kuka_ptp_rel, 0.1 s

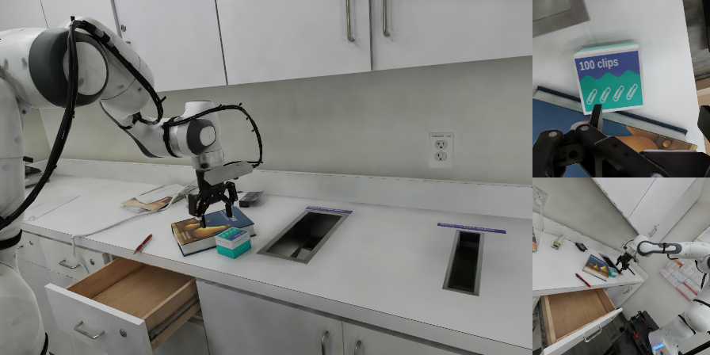R joints -14 14 22 -115 -5 128 -62, 586 78 105, 0 1 -100, -95 31 1, 88. Camera -144 -560 506, 81 51 -28, 50 -86 -11

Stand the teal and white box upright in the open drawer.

PTP_REL {A1 -0.09, A2 0.22, A3 0.00, A4 0.42, A5 0.00, A6 -0.31, A7 -0.45}
